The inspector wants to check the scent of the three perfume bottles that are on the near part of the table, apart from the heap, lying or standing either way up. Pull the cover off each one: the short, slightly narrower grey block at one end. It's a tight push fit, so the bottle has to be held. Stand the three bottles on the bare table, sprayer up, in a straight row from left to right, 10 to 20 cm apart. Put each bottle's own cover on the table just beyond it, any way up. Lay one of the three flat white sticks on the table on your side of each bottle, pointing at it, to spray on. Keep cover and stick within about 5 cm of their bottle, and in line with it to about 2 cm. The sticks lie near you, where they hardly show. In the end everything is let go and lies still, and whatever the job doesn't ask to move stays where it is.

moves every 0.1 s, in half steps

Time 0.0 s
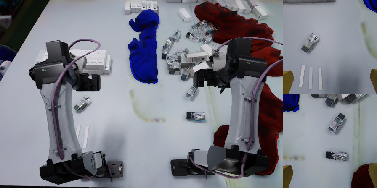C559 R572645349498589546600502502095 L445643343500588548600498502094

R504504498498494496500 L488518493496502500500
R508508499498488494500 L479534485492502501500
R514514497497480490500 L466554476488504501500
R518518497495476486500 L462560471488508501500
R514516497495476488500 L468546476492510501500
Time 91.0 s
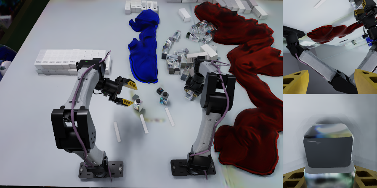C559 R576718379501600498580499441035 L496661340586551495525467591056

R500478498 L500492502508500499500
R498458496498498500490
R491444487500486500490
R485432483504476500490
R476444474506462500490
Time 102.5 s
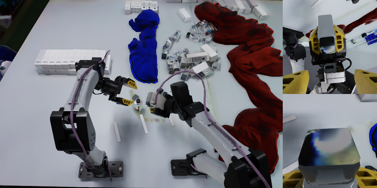C559 R515682341436565540528471592035 L496660340586550496524464590056

R475474518519490509490
R477474518517492509490
R477476518515492509490
R479476519515492509490
R481478519513492509490
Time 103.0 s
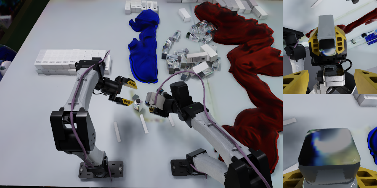C559 R514680342433563541526468591035 L496660340586550496524464590056

R485484517512494507490
R489488513508498505490
R495490510506500502490
R498494506
hold
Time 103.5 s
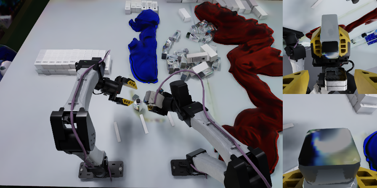C559 R512679344431559542525465590035 L496660340586550496524464590056

hold
hold
hold
L514506499
L526512498
L544520497
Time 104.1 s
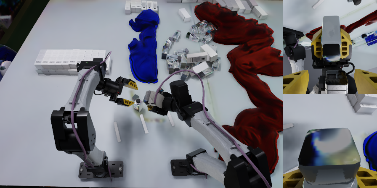C559 R512679344431559542525465590035 L498662340586550495524467591056

L558520496
L562516498508498501500
L560510504512496499500
L545506511512494499500
L535502514512494499500
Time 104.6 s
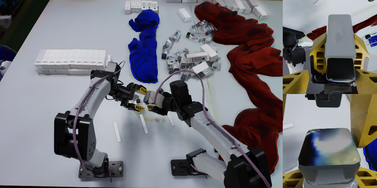C559 R512679344431559542525465590035 L509668337586551492526470592056

L525496516512494499500
L519492513512496499500
L513488509512498499500
L508488507512498499500
L506488504510500499500
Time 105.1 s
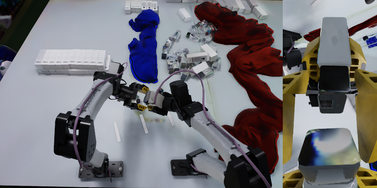C559 R512679344431559542525465590035 L511669338586551495524470592056

L504488500510500499500
L504486500510502499500
L504486500510502499500
L504488500510502499460
L504492502508500499460
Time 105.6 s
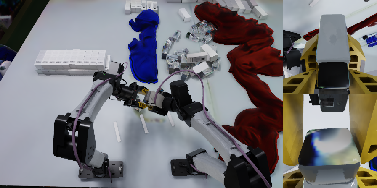C559 R512679344431559542525465590035 L511668338586551496524467591035

L502496502506500500462
L502498500502500500469
L502500500500500500469
L502498500500500498469
hold
hold
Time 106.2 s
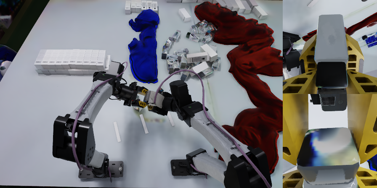C559 R512679344431559542525465590035 L512668339586551497524466591031

R506510502502502502490 L490480495
R512520507502504502490 L481460489498496498490
R516528507506510504490 L473444486494490496490
R520538507506514502490 L471436482492488495490
R530550506502520498490 L473434480490488493490
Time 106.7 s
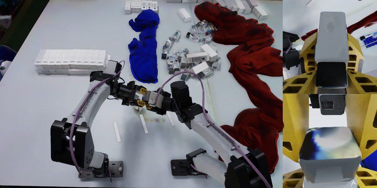C559 R509675344425549544525459588035 L509665338586552500521465591031

R538562507493524491490 L477442482488488493490
R546574507489530489490 L479442483487486491490
R552584508485534487490 L479444483485484489490
R556590508483538485490 L479444481485482489490
R560594508481540483490 L479444483487482489490
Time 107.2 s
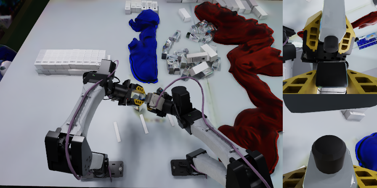C559 R513681345430549552533458584035 L506658337586551506512468594031

R534550504491526491490 L491462489487488491490
R524530506500524498490 L497470492483488489490
R516516505508524503490 L494474496481482489490
R512510503512522505490 L494476496485482491490
R510502505512520507490 L494482498487482491490
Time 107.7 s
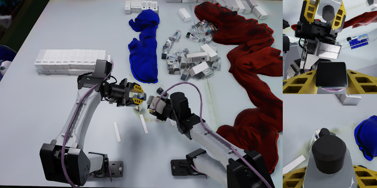C559 R516687345439552560543458580035 L505653335587547511503473596031

R509494509512516507490 L496494502488488493490
R507492509510512505490 L496500506490492495490
R506494504506508504490 L495502508492496495490
R506496502504506502490 L496502506494496498490
R504498500504504502490 L496502506494498498490
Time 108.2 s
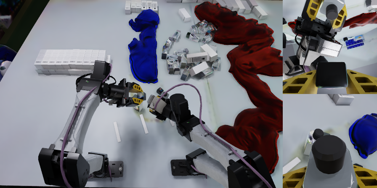C559 R517686347442549565548456576035 L505653335588546513499476597031

L498502504
hold
hold
hold
hold
